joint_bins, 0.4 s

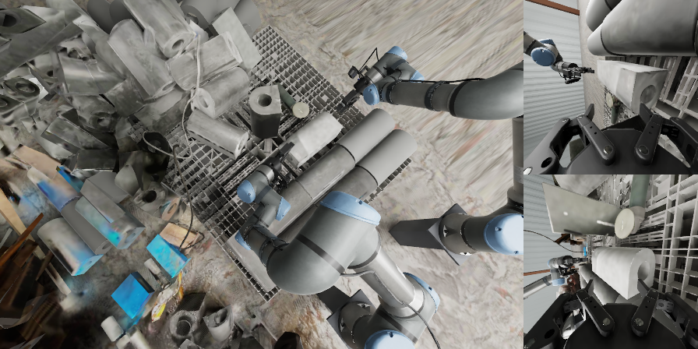R joints -99 -147 -84 -55 146 -20, 660 -270 173, -2 84 -55, 1 -55 -84, 87. L joints -77 -144 -105 -24 27 182, 653 24 176, 19 -87 -46, -10 45 -89, 88. Camera 458 331 1204, 17 -14 -97, -61 -79 1

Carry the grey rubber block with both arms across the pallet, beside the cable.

128 126 129 129 128 128 255 128 126 129 130 128 127 255
